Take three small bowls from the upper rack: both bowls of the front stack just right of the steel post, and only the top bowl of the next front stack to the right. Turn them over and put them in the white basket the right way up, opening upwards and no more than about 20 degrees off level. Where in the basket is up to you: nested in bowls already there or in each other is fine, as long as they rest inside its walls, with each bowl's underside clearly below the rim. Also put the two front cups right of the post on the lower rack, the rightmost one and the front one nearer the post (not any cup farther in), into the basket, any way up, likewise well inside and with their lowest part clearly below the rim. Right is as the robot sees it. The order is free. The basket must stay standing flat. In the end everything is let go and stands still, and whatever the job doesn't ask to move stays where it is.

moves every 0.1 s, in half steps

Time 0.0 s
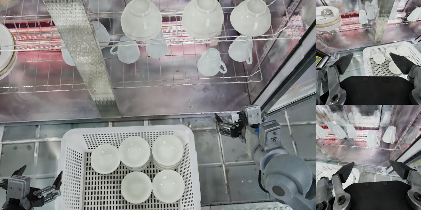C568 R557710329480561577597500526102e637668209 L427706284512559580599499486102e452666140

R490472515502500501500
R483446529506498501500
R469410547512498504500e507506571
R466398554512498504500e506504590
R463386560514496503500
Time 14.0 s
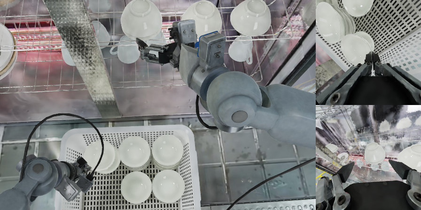C568 R499654356453543577588520543101e621647286 L443771294523594526437534430003e392665199

R497502528504504484500 L502524505499500502499
R498504526505506485500 L502524510
R496504525505506485500 L507524508
R498506521503504486500 L504520506
R501504521503504490500 L502512505
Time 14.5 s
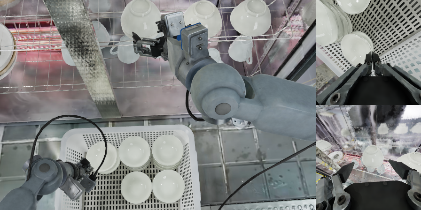C568 R497653361460545580591508541101e615644292 L444777294522594525437533430003e394669200

R503504517502504492500 L502510505
R502506514502504492500e495470515 L504510506
R502504514502504492500e496462516 L504510506
R504504515503504490500 L502508505
R504504513502502492500 L499508506
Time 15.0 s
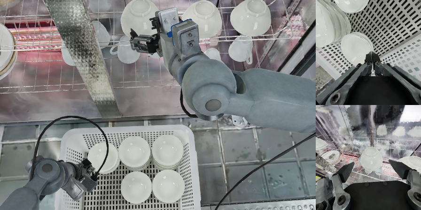C568 R496653364464545581592501540101e612639295 L444779295522594525437533430003e396671200

R503506508 L500504504
R505504507e501488503 L500500504
R504504504e501490503
R506504505
R508506506
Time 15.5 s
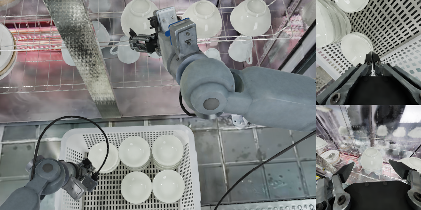C568 R496653364464545581591500541101e612638296 L445780295522594525437534430003e396671201

R507506504
R505504503
hold
hold
hold
hold
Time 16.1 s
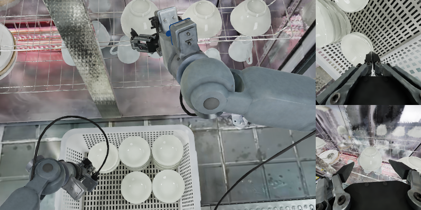C568 R497654364465546582592500540101e612638296 L445780295522594525437534430003e396671201

R494512517 L499498502500500500524
R487524531 L500498500500500500525
R481534538 L500498500500500500520
R481536538 L499500497500500500506
R481534538 L499490497
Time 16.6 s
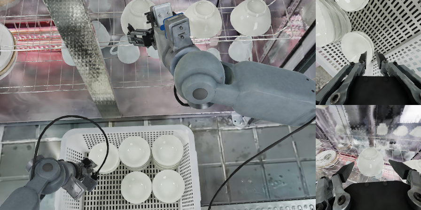C568 R494659373465545582592500540101e609640297 L444779295522594526437534430025e396671201

R481534538e479500512 L499482497
R482534536e481498511 L496470498
R485530535 L497464496
R488520523 L497462496
R492514512 L500462496
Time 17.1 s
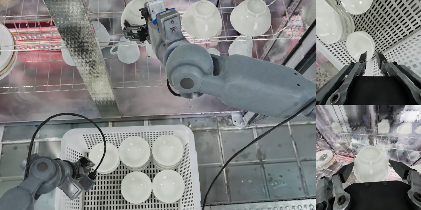C568 R491665380465545582592500539101e605640299 L444772295522594526437534430025e393667199

R494508504500500500460 L502460496502500496513
R494506499500500500460 L505460498504500493513
R496484496500500500460 L512456499508500488509
R499466493500500500460 L521452497510500485500
R499438488500498500460 L522456496510500485500
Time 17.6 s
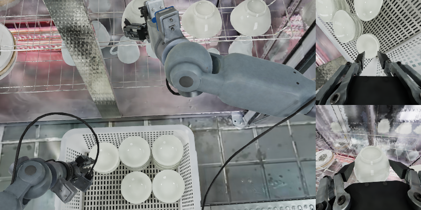C568 R491663380466547581592499539097e606639299 L447761295531590531441544432037e389659196

R500418487 L523462498510500485500
R511428470501498507490 L523464498509498482500
R518450451498498513490 L523464498509498482500
R518472442496496516490e548494475 L521464497510500485500
R514478440495494520490e550500471 L522464496511500483500
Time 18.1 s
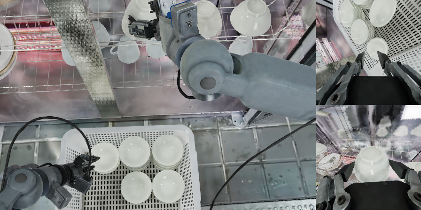C568 R495652371461546580591509540097e613636296 L452752296543581540450558436037e386651192

R516484441494494521490 L525464495511500483500e495478479
R516484441495494524490 L523466494508500484500e496482480
R517484439492494525490 L526464497509500482500
R517484439491494527490 L523464498511500483500
R516486441492494529490 L522464496511500483500
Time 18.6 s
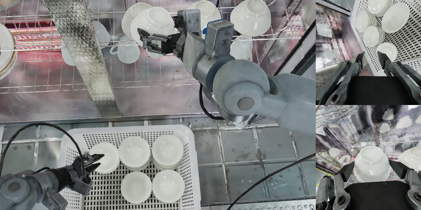C568 R500649357448541575585531542097e626638285 L458743296554569548460571442037e385646188

R515496438491492531490 L525464495509500482500
R510508440489492535490 L524464496509500482500
R505518442487492536490e549526424 L524464496511498483500
R500532446487492536490e540528429 L522466496510498485500
R497536452487492536490 L525466495508500484500
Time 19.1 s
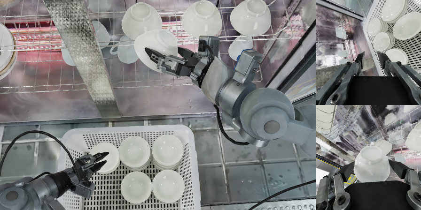C568 R502653344432530567568560542097e639643267 L464734296563555555473581448037e384643186

R494544459487492536490 L523464498509500482500
R490546462487494534490 L523464498511500483500
R491554464486494533490 L523466498511498483500
R491554464486494533490 L523466498509498482500
R494554468486494533490 L524464496509500482500
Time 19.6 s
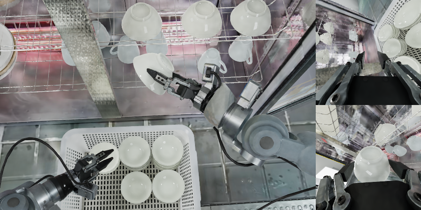C568 R499664334421514560543582538097e643648256 L470724296570540560487589456037e386644183

R492554467486494533490 L523464498511500483500
R493552470485494535490 L521466497511498483500e514520480
R489552468484492537490 L521468497509498482500
R490550470486492538490e482556473 L521466499509498482500
R492550471486494538490e476560472 L521466499511498483500
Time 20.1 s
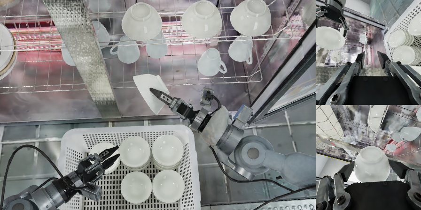C568 R497676326416494554512595529097e640658250 L475715296574523564501594465037e389648179

R495546475484494537490 L523466498511500483500
R495542475486494538490 L523466498509500482500
R493542474486494538490 L522466500509498482500
R492542476485494535490 L521468499509498482500e506516501
R496528487491496522490 L514482498505500489500e498504508
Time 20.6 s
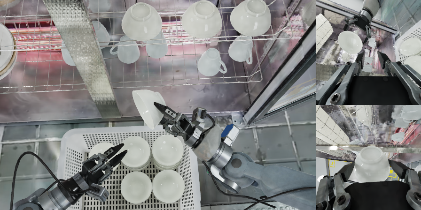C568 R495686320418475551480597517097e633671246 L481706296575506566516595474037e392653177

R496520489493496519490 L507492499503500495500
R496514489494496521490 L504492500502500496500
R495518488493496519490 L505492498502500496500
R496516489493498514490 L505492498503500495500
R498506495497500510490e487520487 L505496498e492496512
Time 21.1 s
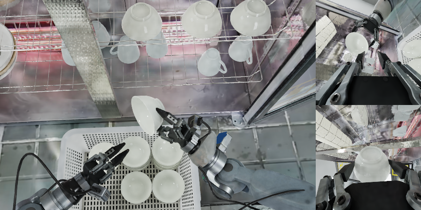C568 R495690317421466550467594511097e628677244 L482704296575502566519595476037e392654177

R496504494497498510490e484518487 Le488490514
R499502497496498512490
R500504496496498512490
R498504495496498512490
R496504494496498512490
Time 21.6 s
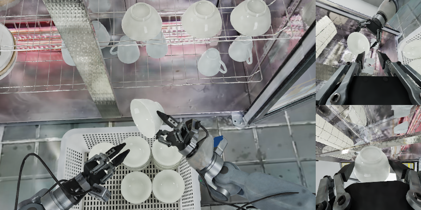C568 R495692316423461550459591507097e625680243 L482704296575501566520595476037e391653179

R497502496498500508490
Le492492507
R500496500 Le492492507
R498494499
R498494499
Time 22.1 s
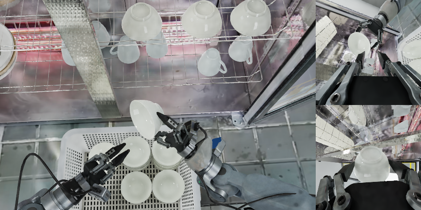C568 R494692316424460550457590507097e624682242 L482704296575501566520595476037e391653180

R498494499
R500496500
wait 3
L517498515
L534498530503500499500
L543492539
L541496539502500496500
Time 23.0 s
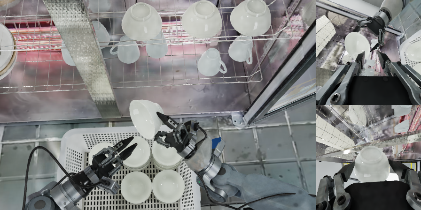C568 R494692315424459550457590507097e623682242 L488704302575501566520595477037e394660182

L537496534
L534498530
L523498521501500498489
L514498512501500498489
L507502504500500500465e497502510
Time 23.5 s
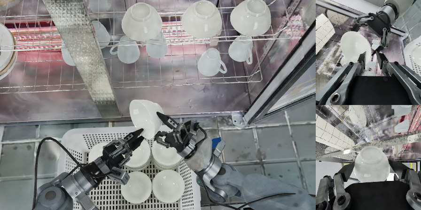C568 R494692315424459550457590507097e623682242 L494703307575499566521595477024e398668184

L504500502500500500471e495498506
L501500498500502500483
hold
hold
hold
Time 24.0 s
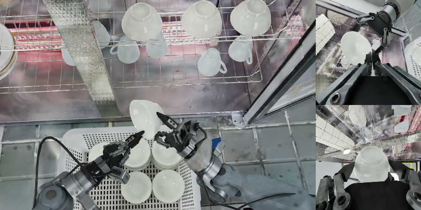C568 R494692315424460551457590507097e624682242 L494703308575499566521595477003e397667185

R500500500500500500514
R502500501500500500505
R512502508 L493500492499500502498
R521506515 L483500489498500504499
R535502529503502490500 L464504482495500511499
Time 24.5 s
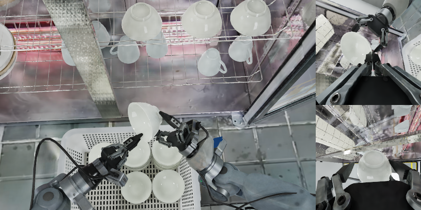C568 R497692317424460550457590507101e625680243 L492704305576502565519595475003e395664185

R537496537506502483500 L454508477492500516499
R523482534509502473500 L456516480488502523499
R509474527510504467500 L462526486485502526499
R504464522511504465500 L465528494484502528499
R501464521511502465500 L468532493483504529499
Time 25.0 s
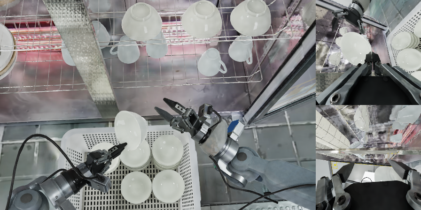C568 R501687325417476550481597515101e635669246 L480714301573529562496592461002e385646187

R503462521511502465500 L469532495485504530499
R503462521511504465500e530454504 L469532495485502530499
R503464521511504465500e526458502 L469530495483502529499
R503462521513504466500 L470528498484504528499
R504464522513504466500 L466528501487504527499
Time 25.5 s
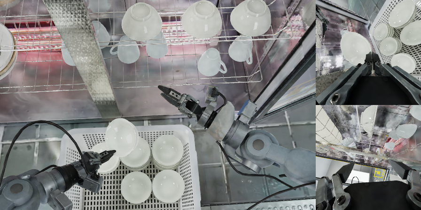C568 R501679330414498551512596524101e641657248 L470725298562558552471579446002e381637193

R504462522511504465500 L466530501487502525499
R506464523511504465500 L465530498487502525499
R504462522513502466500 L467528499488502523499
R504464522511502465500 L467528499489502521499
R505464525512504463500 L465530498490502520499
